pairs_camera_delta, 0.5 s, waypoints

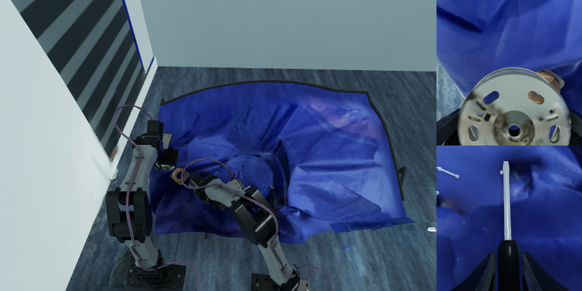R 57 221 1033, 52 17 83, 51 73 -46, 20. L -223 57 985, 1 25 97, 99 10 -4, 77. Camera 1011, 2 -57 -82

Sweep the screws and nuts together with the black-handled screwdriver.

R: position x=+8 y=+6 z=+2 rotation rx=+0.4 ry=+2.3 rz=-2.0 grip=-20 | L: grip=-40
